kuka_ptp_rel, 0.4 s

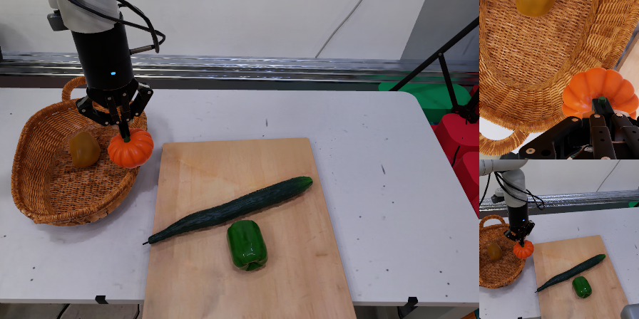R joints 72 67 113 -82 -29 -85 76, 444 209 173, -7 2 -100, 86 -51 -7, 6. Camera 149 -203 627, 57 31 -76, 49 -87 1

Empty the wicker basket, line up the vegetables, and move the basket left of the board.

PTP_REL {A1 0.98, A2 3.93, A3 2.40, A4 -4.23, A5 3.36, A6 1.40, A7 4.80}
GRIP(0.0)
